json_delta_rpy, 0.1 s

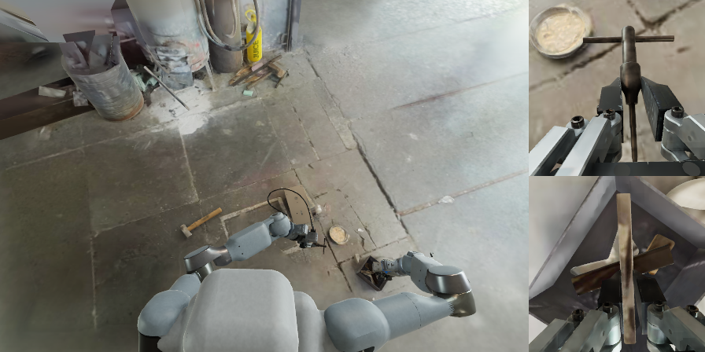R 223 -571 49, 1 18 -98, 100 -4 0, 11. L 338 -269 132, -10 -64 -76, -99 15 0, 17. Camera 51 -34 1462, 44 2 -90, 2 -100 -1

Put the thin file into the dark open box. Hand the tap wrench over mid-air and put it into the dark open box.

{"right": {"position": {"x": 0.2, "y": 0.1, "z": -1.1}, "grip": 0.00}, "left": {"position": {"x": 0.2, "y": -1.4, "z": -0.3}, "rotation": {"roll": 0.1, "pitch": -0.1, "yaw": -0.2}, "grip": 0.01}}
